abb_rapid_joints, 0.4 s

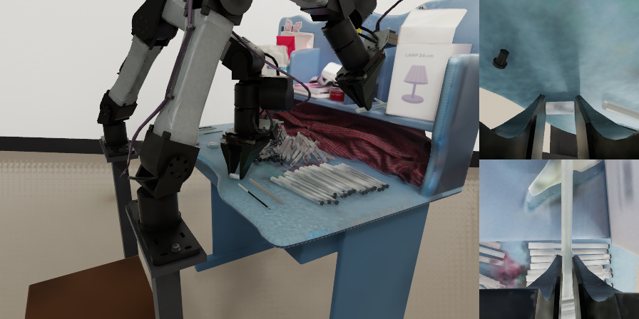R joints 10 113 102 -41 13 1, 494 -204 162, 63 -13 -77, 1 -98 17, 8. L joints -54 127 97 -59 1 -84, 214 -112 13, -1 -2 -100, 50 -87 1, 24. Camera -100 -725 291, 43 83 -34, 89 -46 0
T_ROB_R: MoveAbsJ [9.7,113.2,102.4,-41.2,13.3,0.8], vmax, fine, tool0;
T_ROB_R: g_MoveTo 8.5;
T_ROB_L: MoveAbsJ [-54.1,127.0,96.8,-59.3,1.2,-84.2], vmax, fine, tool0;
T_ROB_L: g_MoveTo 23.9;

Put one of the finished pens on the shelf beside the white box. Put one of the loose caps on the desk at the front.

T_ROB_R: MoveAbsJ [9.6,112.9,102.9,-41.4,13.4,0.7], vmax, fine, tool0;
T_ROB_R: g_MoveTo 21.6;
T_ROB_L: MoveAbsJ [-54.0,127.0,96.9,-59.7,1.1,-84.1], vmax, fine, tool0;
T_ROB_L: g_MoveTo 36.5;
